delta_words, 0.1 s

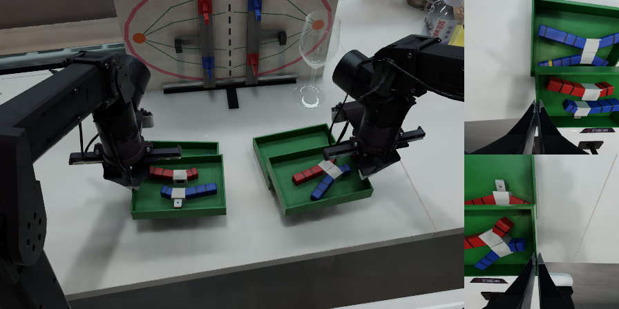R 227 640 450, 2 100 -2, 97 -1 24, 3. L -170 638 427, -1 100 -2, 100 1 6, 3. Camera 715, 0 79 61, 100 0 0

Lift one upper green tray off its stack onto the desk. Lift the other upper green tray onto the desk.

R right 4 near 35 cw 1 tipleft 1 close 3 L right 12 up 2 near 43 ccw 4 close 3
